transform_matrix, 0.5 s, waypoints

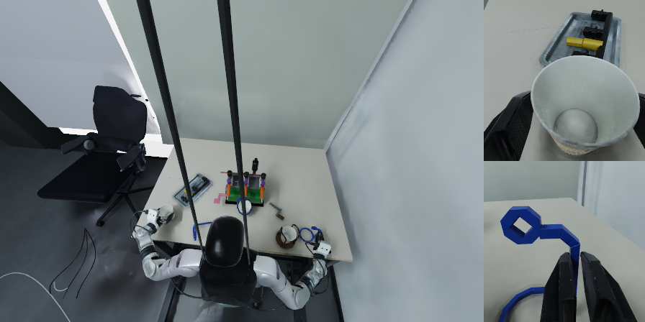R 215 -431 84, 98 -21 -1, -21 -98 1, 7. L 257 380 71, 90 -25 -36, -26 -97 2, 73. Camera -124 -46 1026, 63 4 -77, 9 -100 2
right matrix: 0.012 -0.208 0.978 0.215 0.007 -0.978 -0.208 -0.431 1.000 0.009 -0.010 0.084; gripper: 0.007
left matrix: 0.351 -0.260 0.900 0.257 -0.075 -0.966 -0.249 0.380 0.934 0.020 -0.358 0.071; gripper: 0.073

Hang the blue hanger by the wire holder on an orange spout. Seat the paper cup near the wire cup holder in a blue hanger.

right matrix: 0.011 -0.209 0.978 0.216 0.005 -0.978 -0.209 -0.430 1.000 0.007 -0.009 0.093; gripper: 0.000
left matrix: 0.350 -0.259 0.900 0.257 -0.076 -0.966 -0.248 0.380 0.934 0.018 -0.357 0.078; gripper: 0.068
